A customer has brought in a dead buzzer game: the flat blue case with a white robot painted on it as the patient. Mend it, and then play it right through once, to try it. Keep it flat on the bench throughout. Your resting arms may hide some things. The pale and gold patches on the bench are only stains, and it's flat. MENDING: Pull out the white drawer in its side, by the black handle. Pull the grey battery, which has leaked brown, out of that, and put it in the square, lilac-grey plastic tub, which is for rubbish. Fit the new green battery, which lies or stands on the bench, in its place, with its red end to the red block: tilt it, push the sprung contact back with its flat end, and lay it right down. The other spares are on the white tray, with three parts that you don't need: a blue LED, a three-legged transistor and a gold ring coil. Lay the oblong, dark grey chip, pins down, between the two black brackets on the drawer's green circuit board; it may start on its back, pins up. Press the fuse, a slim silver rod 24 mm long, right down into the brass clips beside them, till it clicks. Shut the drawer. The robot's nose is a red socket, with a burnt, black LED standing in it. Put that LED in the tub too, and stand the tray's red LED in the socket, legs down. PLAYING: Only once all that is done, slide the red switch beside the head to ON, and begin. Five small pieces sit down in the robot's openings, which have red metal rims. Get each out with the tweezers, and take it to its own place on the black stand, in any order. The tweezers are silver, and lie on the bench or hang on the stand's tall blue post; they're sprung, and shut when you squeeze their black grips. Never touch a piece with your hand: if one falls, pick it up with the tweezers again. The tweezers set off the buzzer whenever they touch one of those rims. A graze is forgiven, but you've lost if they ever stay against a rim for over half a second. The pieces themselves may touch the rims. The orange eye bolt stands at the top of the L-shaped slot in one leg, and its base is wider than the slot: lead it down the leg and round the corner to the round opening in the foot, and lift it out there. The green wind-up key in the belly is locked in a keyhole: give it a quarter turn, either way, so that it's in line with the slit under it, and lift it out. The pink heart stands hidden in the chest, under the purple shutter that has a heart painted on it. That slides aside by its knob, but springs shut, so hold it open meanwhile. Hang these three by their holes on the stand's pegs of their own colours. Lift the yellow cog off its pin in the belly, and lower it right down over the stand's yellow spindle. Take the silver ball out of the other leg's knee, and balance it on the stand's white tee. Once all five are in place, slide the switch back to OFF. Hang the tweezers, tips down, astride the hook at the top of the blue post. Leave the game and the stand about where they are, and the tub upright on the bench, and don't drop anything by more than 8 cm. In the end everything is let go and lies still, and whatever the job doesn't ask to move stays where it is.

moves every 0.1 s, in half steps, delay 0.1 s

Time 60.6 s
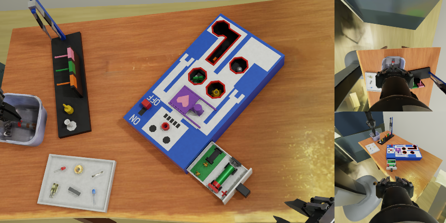C566 R505684283456580541567499574024e588576197 L382701334515599501506498600006e342555287

R424512504505492510494 L500500500500500500510
R452508496501494508500
R454508499503496508500 L500492500
R442512504505496508500 L500484500
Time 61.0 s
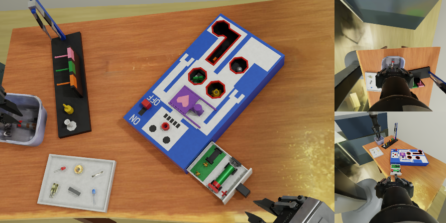C566 R494686284450575543565500576019e590580207 L382701334515599501507498600016e342554287

R424514502505492510500 L500478500
R454510499502494506500 L500488498
R456510499502496506500 L500476500
R442510504505496508500 L502460502500498502500
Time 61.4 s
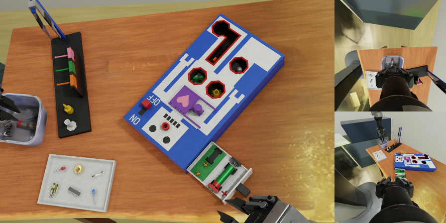C566 R483687286445571543562500579019e589585217 L382697334514599501507498600016e341551286

R424512500505492512500e490548555 L505448508
R454510499502496506500e492534527 L504470500502498500500
R456510503504498506500 L507478516506490502500
R440510506507496508500 L514476529508484505500
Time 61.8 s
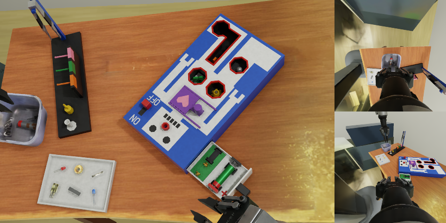C566 R472689286440566544559501581019e587591226 L382690336513599504502496600016e341547284

R426512504507492512500 L523466542510484505500
R456508501502496506500 L518478525506492504500
R458510503502496506500 L514488525506490504500
R440510508507496508500 L517488535508484505500
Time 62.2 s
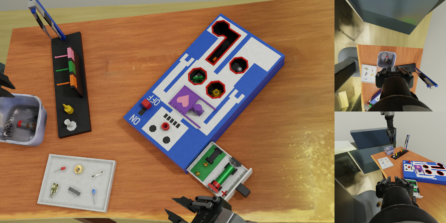C566 R460691287434561544556501583019e584599235 L386686343509599511493489599016e342545284

R426512508509494509500e471560536 L523484544512482505500
R454508501504496506500e483540513 L516490525508490503500
R456508503503498508500 L514492521506490502500
R442510508507496510500 L516490533510482503500
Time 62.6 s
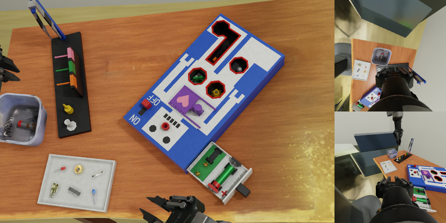C566 R449692288430556544554501584019e579607241 L389683350504598518483483597016e345545286

R426512508507494510500 L523484544512480505500
R456510505504496506500 L516492523506490502500
R456508505504496506500e475538510 L506498506502468494500
R442512508507496508500e467550513 L496502500497438486500e488512497
